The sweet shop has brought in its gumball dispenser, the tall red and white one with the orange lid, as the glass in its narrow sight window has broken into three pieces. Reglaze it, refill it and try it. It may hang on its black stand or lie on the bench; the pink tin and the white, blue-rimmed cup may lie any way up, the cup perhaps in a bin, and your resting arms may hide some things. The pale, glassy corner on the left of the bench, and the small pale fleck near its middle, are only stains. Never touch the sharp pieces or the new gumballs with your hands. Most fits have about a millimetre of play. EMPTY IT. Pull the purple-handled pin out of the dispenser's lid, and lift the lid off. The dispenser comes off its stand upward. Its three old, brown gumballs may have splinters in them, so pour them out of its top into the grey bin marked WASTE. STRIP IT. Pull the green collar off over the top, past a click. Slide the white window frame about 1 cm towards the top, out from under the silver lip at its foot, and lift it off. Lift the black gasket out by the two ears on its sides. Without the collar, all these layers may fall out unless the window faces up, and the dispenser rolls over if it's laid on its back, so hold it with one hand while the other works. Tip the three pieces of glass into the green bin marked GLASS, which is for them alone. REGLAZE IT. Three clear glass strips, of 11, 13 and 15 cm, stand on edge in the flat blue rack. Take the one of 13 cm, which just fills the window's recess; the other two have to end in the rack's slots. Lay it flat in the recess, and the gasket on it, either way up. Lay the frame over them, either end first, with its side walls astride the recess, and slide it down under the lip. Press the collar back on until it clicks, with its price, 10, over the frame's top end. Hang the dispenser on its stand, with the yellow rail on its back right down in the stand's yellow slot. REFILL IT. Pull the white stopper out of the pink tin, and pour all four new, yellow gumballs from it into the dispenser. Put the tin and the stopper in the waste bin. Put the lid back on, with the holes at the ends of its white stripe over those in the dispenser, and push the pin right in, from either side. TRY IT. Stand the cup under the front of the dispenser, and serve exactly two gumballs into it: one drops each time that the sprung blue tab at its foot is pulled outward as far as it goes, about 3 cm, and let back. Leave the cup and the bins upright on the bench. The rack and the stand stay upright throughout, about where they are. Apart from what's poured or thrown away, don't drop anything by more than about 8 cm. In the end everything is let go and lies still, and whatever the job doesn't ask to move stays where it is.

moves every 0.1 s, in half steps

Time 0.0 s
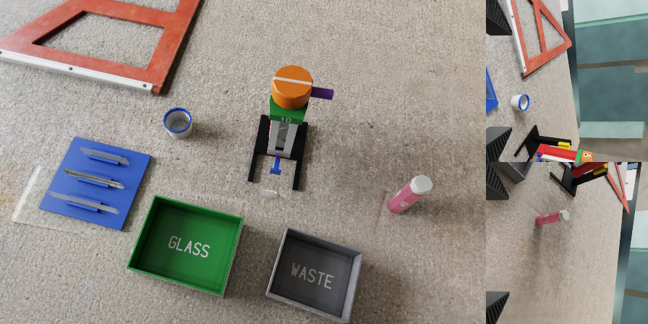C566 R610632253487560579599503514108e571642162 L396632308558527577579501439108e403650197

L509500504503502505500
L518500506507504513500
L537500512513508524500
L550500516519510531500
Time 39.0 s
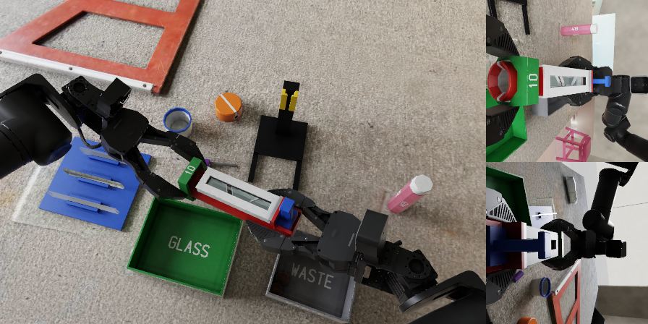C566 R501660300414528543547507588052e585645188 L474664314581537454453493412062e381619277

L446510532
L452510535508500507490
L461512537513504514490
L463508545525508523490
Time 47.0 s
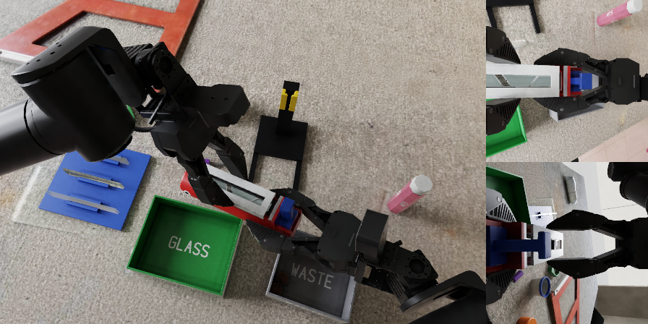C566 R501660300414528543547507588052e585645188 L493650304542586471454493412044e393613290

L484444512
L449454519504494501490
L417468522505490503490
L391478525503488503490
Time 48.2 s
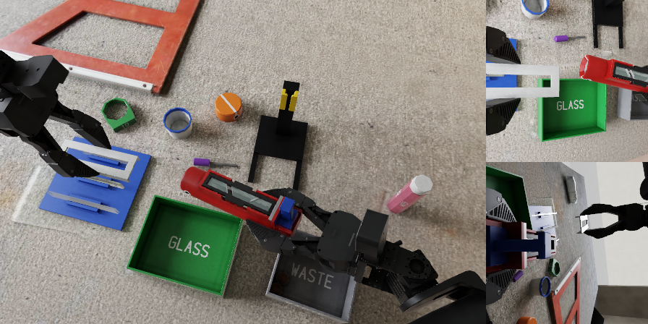C566 R501660300414528543547507588052e585645188 L432652319541590487474498403044e359589258

L379560520501488504490
L377560520499486506490
L379560520499486504490
L380560522501486504490
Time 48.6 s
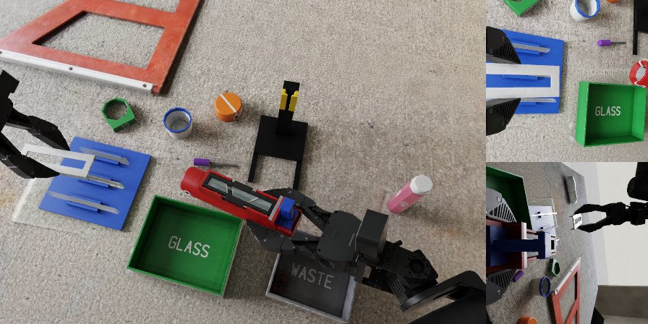C566 R501660300414528543547507588052e585645188 L409663323541591491482498402044e357584253

L377560520501486506490e500496502
L377558520501486506490e504506509
L378558522501486504490
L382558523501488504490
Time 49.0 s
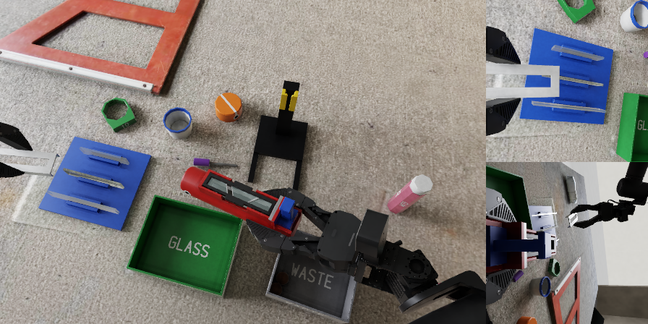C566 R501660300414528543547507588052e585645188 L385674328539592496490500400044e358587254

L383560519499488504490
L423564512500490502490
L459572507500494502490
L485560499
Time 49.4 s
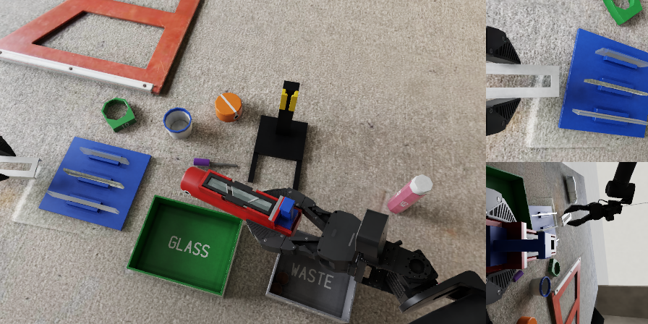C566 R501660300414528543547507588052e585645188 L371687330537593498495500400044e361597259

L494544499
L496520501
L500508500
hold
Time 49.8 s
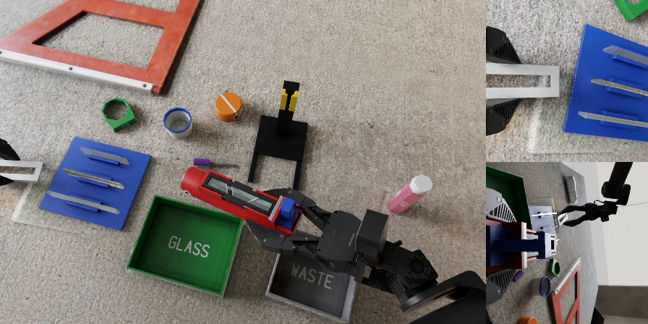C566 R501660300414528543547507588052e585645188 L371691331537593498495500400044e362600261

hold
L500500498500500500516
L500500498500500500516
L500502498500500500514
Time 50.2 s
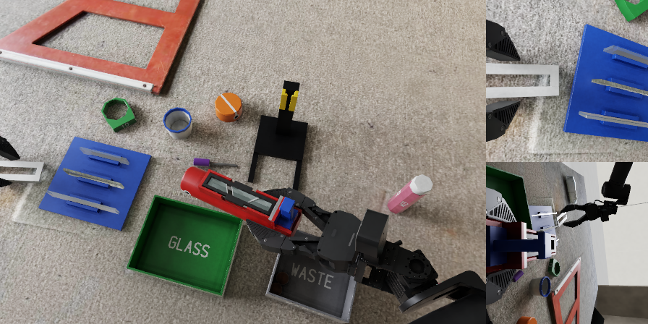C566 R501660300414528543547507588052e585645188 L371691331537593498496500400056e362600260

L500502500500500500506
L500480498
L500458498
L523436495
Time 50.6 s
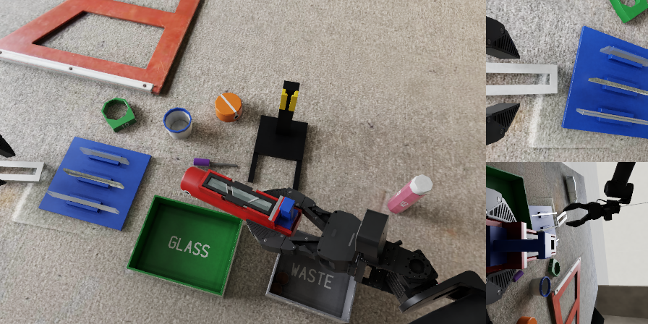C566 R501660300414528543547507588052e585645188 L371686330537593498496500400059e360596259

L552426493500504500500
L588440483500512500500
L612458478500514500500
L623464474498514500500
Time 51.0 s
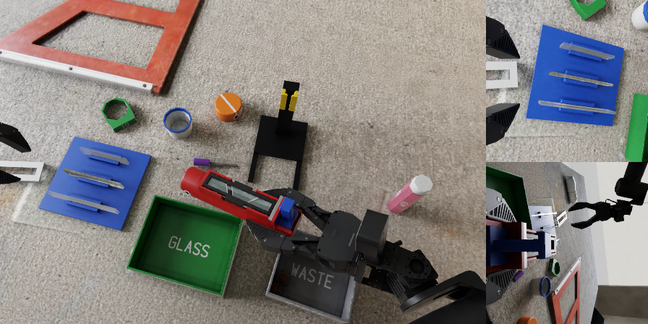C566 R501660300414528543547507588052e585645188 L388675327536593495490499400059e358586254

L621462474498514502500
L624460476500514500500
L622460476500514500500
L620462476500514500500
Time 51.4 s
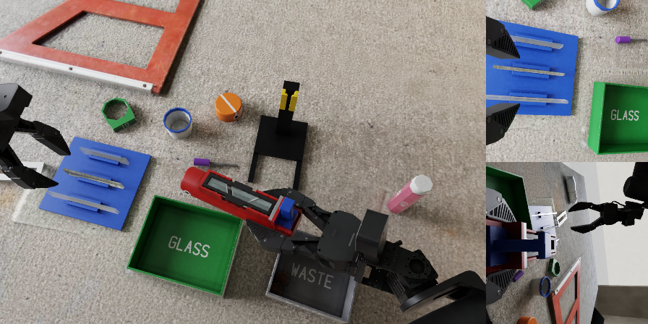C566 R501660300414528543547507588052e585645188 L412668321534594491482497402059e358584254

L624462477500514500500
L622460478500514500495
L624458477502514500495
L622460478502514500495
